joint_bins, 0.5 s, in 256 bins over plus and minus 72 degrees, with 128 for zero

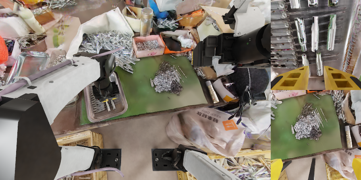R joints -14 76 97 -83 -5 -11, 271 -221 305, 48 -3 -88, -2 -100 2, 94. L joints -10 92 58 -59 0 -27, 254 127 55, -4 1 -100, 30 -95 -2, 19. Camera 56 7 550, 44 0 -90, 0 -100 0

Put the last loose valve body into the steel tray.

128 128 128 128 128 128 255 104 154 161 125 128 109 51
